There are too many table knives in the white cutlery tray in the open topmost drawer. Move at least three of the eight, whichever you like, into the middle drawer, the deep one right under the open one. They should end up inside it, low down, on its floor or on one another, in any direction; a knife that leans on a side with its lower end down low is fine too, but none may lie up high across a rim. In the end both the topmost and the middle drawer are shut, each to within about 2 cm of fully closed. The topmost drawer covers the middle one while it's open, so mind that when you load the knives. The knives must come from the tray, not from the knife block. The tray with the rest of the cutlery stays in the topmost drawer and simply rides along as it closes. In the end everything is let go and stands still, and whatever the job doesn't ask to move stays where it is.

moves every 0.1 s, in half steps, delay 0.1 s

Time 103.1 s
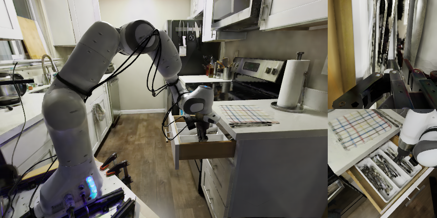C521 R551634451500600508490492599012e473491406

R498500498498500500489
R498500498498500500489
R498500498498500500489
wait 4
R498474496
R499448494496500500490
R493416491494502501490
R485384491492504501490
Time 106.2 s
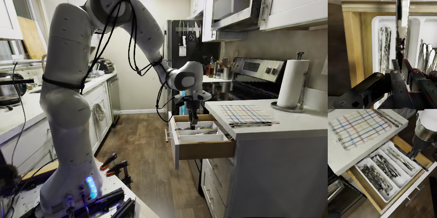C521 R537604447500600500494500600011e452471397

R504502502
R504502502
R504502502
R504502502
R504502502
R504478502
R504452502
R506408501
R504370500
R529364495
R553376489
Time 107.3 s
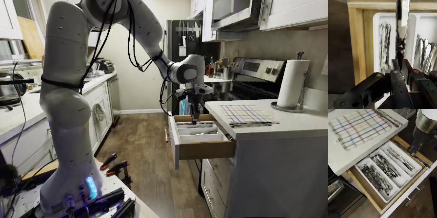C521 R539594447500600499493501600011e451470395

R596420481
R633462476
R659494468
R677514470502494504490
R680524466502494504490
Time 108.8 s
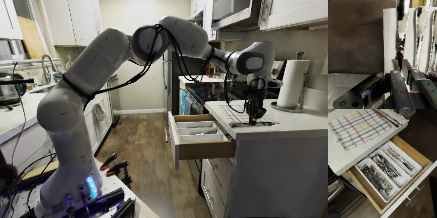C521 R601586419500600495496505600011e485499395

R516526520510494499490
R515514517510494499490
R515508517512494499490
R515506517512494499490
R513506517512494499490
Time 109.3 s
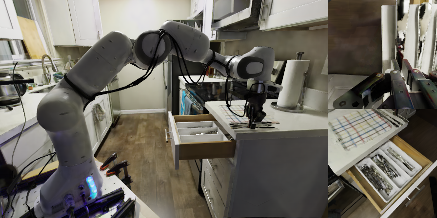C521 R602590420499600495496505600011e487503396

R513508515512494499490
R513508515512494499490
R513508511508496499490
R511506507506498499490
R508504505
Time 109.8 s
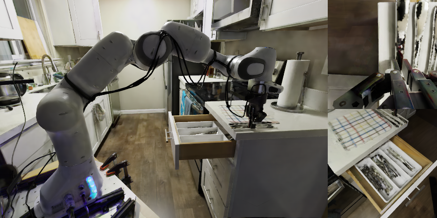C521 R603590421499600499494501600011e487503395

R504502504
hold
hold
hold
hold
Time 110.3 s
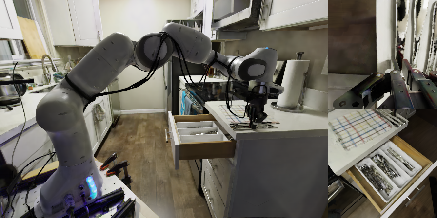C521 R604591422500600500493500600011e488504395

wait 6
R498498500498500500516
R498498500498500500516
R498498500498500500516
R498498500498500500508
hold
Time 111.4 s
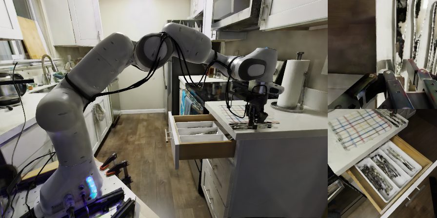C521 R604591422500600500493500600027e488504395

hold
R498498496
R498498496
R498498496
R498500496
hold
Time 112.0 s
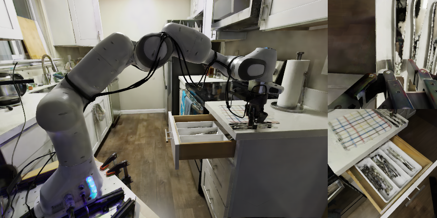C521 R604591422500600500493500600027e488504395

R496472498496492498500
R496446498494482495500
R467442509491470493473
R436448520489460491473
R386476536487450491476
R349500547485442491485
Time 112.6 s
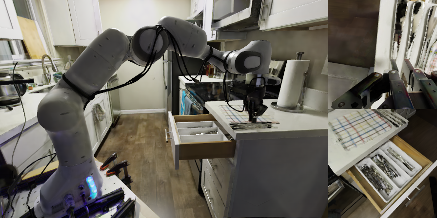C521 R602583424505600495481506598011e483497396

R317516550483438490494
R301522548483436490500
R293522544483434488500
R294520540485434489500
R298516538485434489500
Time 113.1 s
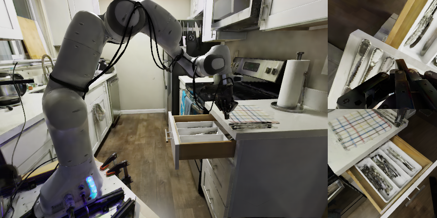C521 R575586437517598486448521583000e463478398

R304514539485434489500
R310512541487436487500
R313512545487438487500
R315512550487440487500
R319512552487440487500
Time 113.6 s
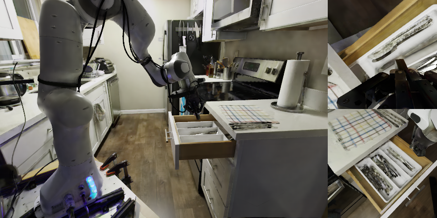C521 R541590447531594484422534552000e444466393

R324510555487440485500
R328510555487440485500
R335520553485438485500
R341532554485436485500
R371570547487452485500
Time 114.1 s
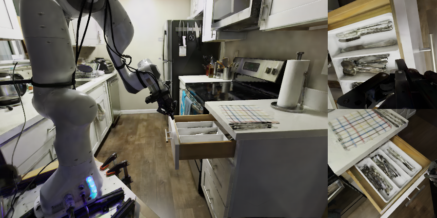C521 R508594458545589489412546512000e433462388

R400606541489470485500
R445644531493488487500
R479674528495498490500
R503680528495502491500
R517674534497504492500
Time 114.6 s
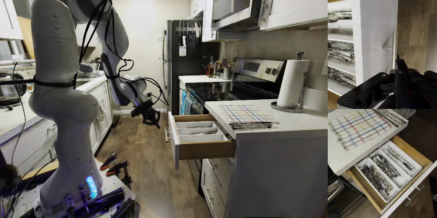C521 R491613461555583492417555494000e434466399

R539636538497504494500
R557598537499504494500
R575558535
R586530532
R596514527
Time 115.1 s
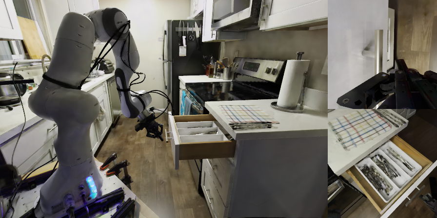C521 R496633463558581489418558494000e442479417

R604510523
R620508523500500498500
R637504522
R647504523
R647504523
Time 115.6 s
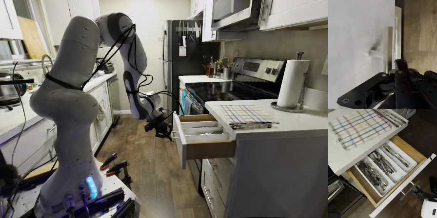C521 R511634465558580488419558496000e448483419

R643504523498498496500
R639504522
R635506522
R630508524
R626510523
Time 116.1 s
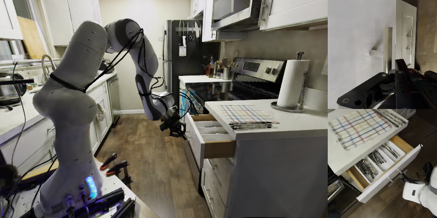C521 R533633466561579488420560495000e456489420

R622512523500498500500
R614512522
R606514522
R594516523500500502500
R587518520
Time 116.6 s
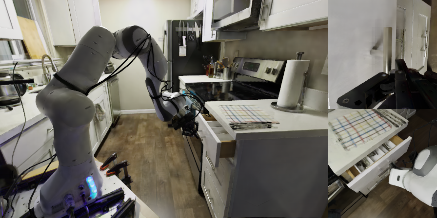C521 R552632468562577487422562495000e463494420

R574520521
R569522518
R561522517500498504500
R555522517
R549522516
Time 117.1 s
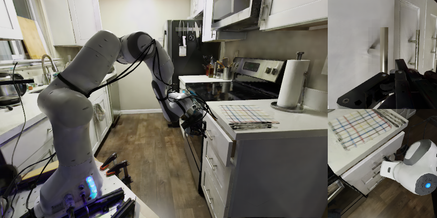C521 R564632469563577486422563495000e468499420

R547522516
R543522516
R539520516
R529520515
R521520512
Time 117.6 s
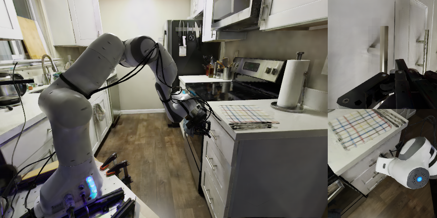C521 R570632469563576486422563494000e471503420

R513520511
R511518511
R509518511
R509518509
R509516507
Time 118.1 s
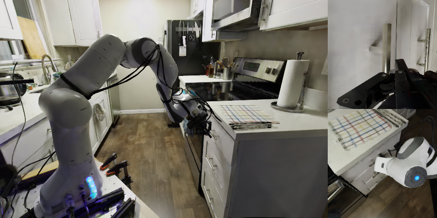C521 R571633470562577486422562494000e472504420

R508512505
R504508502
hold
hold
R496496502
